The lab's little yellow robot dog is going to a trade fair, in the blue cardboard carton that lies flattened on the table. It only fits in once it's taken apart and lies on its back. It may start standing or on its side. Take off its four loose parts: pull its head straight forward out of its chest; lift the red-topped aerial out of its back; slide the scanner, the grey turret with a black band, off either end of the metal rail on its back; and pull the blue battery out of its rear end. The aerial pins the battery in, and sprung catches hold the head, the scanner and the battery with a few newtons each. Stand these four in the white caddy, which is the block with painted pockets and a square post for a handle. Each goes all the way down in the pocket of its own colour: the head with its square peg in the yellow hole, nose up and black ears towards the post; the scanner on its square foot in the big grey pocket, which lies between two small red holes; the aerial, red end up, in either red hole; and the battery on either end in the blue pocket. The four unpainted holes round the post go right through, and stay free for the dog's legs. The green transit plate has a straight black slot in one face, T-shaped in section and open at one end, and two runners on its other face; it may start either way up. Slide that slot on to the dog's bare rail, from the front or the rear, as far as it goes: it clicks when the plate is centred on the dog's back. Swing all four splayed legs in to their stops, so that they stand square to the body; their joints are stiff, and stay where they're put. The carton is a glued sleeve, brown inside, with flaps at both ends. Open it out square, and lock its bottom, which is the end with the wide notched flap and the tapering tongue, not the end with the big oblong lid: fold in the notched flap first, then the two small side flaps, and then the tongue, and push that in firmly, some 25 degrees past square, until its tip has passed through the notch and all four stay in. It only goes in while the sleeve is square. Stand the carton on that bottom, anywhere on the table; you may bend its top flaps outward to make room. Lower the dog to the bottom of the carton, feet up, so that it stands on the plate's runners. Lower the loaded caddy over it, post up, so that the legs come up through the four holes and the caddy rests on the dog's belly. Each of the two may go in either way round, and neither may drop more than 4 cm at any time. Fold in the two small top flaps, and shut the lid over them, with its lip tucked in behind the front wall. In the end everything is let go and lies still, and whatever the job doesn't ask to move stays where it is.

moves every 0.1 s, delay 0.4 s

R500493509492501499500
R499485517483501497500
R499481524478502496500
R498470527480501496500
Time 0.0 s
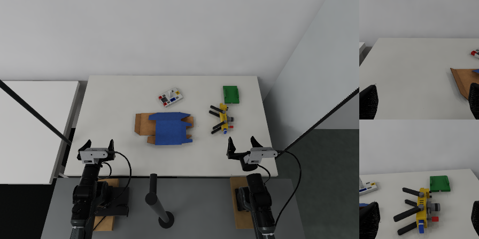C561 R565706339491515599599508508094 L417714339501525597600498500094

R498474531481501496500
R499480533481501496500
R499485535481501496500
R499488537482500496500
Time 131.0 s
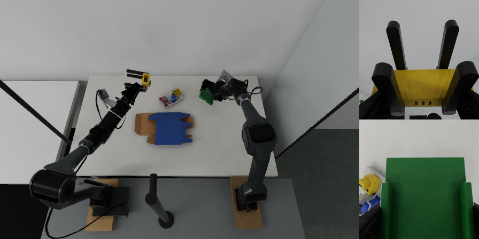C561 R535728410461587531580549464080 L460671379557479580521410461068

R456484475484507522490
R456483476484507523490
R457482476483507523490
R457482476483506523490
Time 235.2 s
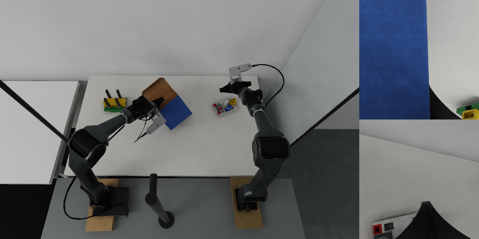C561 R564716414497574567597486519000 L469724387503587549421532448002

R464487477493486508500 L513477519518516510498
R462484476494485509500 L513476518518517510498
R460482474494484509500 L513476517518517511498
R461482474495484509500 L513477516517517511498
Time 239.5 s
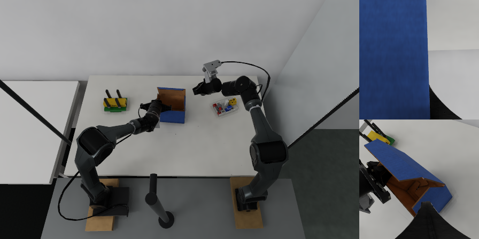C561 R517694391437571532571535561000 L474724399506554584400500507002

L499501500
L499502500
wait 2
R490511498499500499500
R480522496497499499500
R477527496497499499500
R475528499
R476527503500502500500
R479518514503504501500
R483510523506506502500
R492499528506504501500
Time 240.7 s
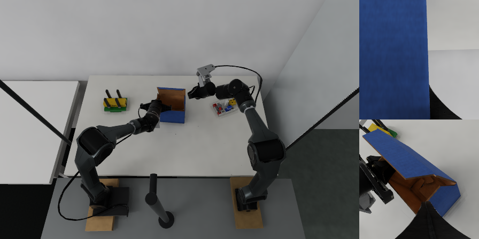C561 R511701389437572529570536562000 L474724399506554584400500507002

R499491529505503500500
R503487528503501500500
R506488526
R508493525
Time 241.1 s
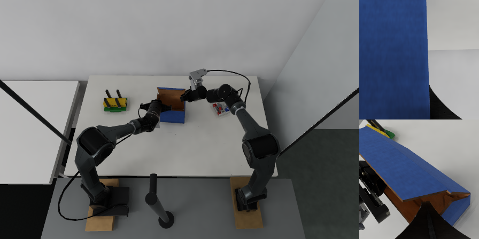C561 R504709393437571531572537559000 L474724399506554584400500507002

R508497525
R508499521501500498500
R508500518
R508497511
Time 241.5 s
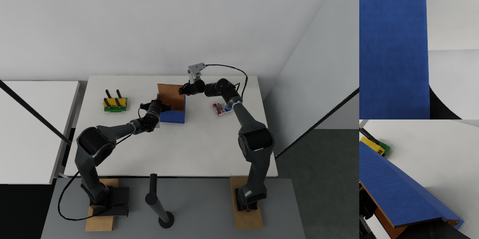C561 R502708402437570533572537559000 L474724399506554584400500507002

R507495506
R507493502
R507492502
R507492502
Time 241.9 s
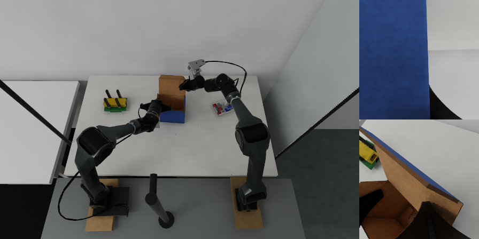C561 R503710408436570532571537560000 L474724399506554584400500507002

R507492501
R501489487500500498500
R495487473499499499500
R493487472
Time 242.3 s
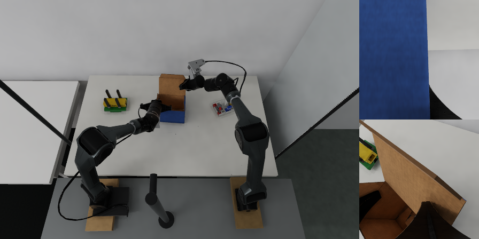C561 R503710409437570532571537560000 L474724399506554584400500507002

R485493470499499500500
R481500471
R482511473498502500500
R485519477497503500500
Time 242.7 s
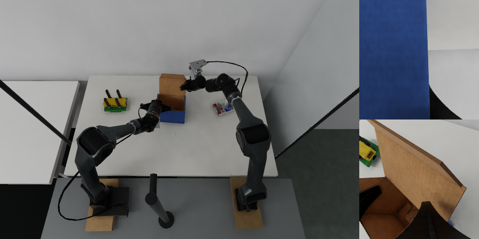C561 R504709406438572532572536559000 L474724399506554584400500507002

R494520489500505501500
R500518499503505502500
R510510502504503502500
R518511499
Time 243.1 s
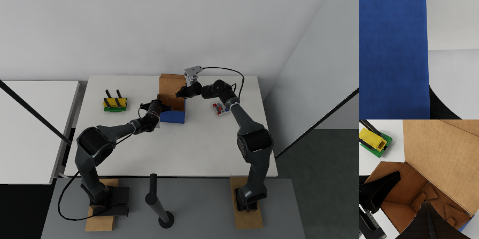C561 R499711396439573529572537558000 L474724399506554584400500507002

R521511495501499499500
R520511493501498499500
R511508493
R503503495
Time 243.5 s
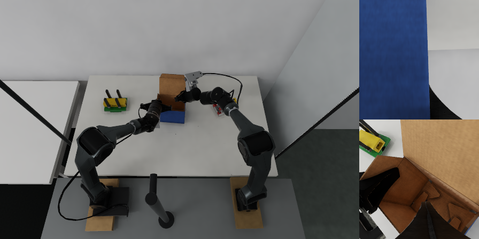C561 R500714395438571534574539555000 L474724399506554584400500507002

R496506495
R493510495499498499500
R491512496
R490513495
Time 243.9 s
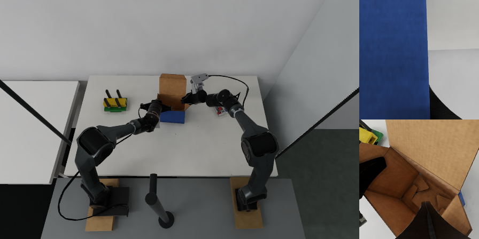C561 R506716394438571534574538556000 L474724399506554584400500507002

R490515496
R492514496
R492514498
R491514499
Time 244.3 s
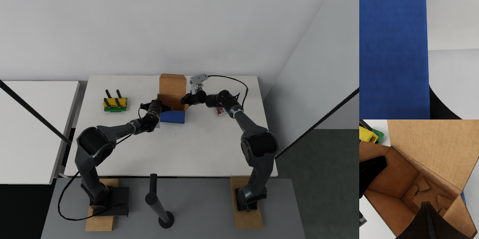C561 R505717394438571534574537556000 L474724399506554584400500507002

R491514500500498500500
R493511499
R494507498
R495506496
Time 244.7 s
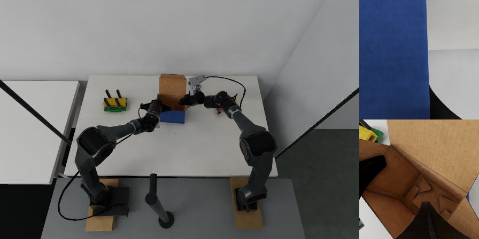C561 R503719394438571534574537556000 L474724399506554584400500507002

R496507495
R496507495
R496506495
R496506496
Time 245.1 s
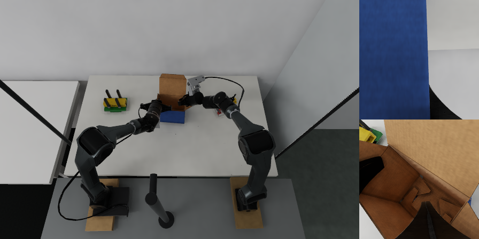C561 R502721395438570535574537556000 L474724399506554584400500507002

R498504497
R499503498
hold
hold
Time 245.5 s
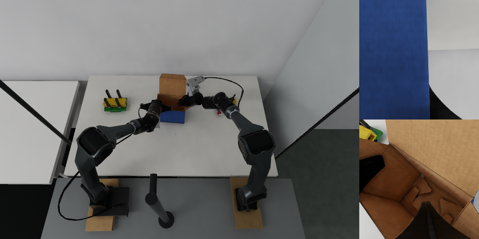C561 R502721394438570534573537557000 L474724399506554584400500507002

hold
L500500500500500499536
L500500500500500499536
L501495501501500498525
L505489501502501498505
L506489501502502498500
